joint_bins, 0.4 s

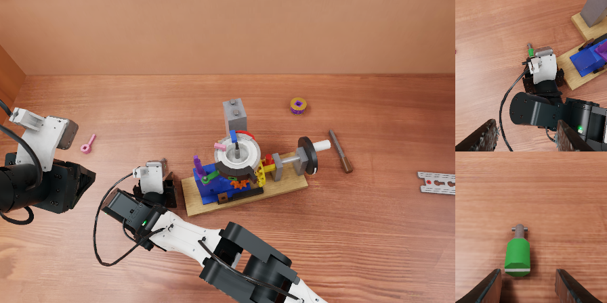R joints 64 159 123 -13 53 42, 391 246 13, 89 1 -45, 2 -100 1, 39. L joints 22 68 82 -75 20 31, 257 296 310, 55 -14 -82, -24 -97 0, 42. Camera 54 8 754, 49 8 -87, 5 -100 -6

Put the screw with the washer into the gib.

125 135 138 127 125 126 107 128 128 128 128 128 128 119
